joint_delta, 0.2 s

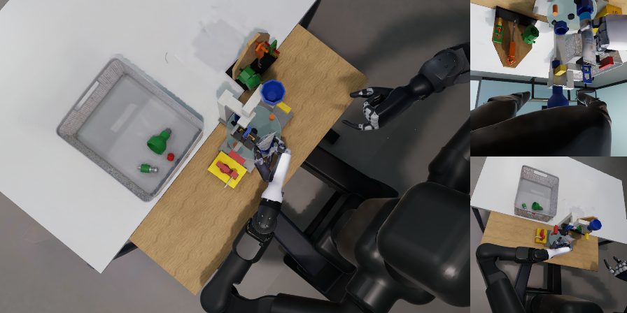R joints -62 -105 50 -49 -57 -13 -22, 271 -199 336, 73 25 -63, -32 95 0, 57, tips -31 87 163, -35 160 176, -32 94 110, -52 98 108, -68 101 103. L joints -51 35 -73 -27 117 -6 -12, 390 -39 136, 94 -23 -24, -24 -97 0, 43, tips -6 106 161, -6 171 167, 9 105 109, 27 109 111, 48 115 108. Camera 356 140 1351, 6 -8 -99, -81 -59 0

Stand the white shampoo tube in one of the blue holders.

R500500500500500500500504t500500500i500499500 L519491490516515514508457t500500500l500500500
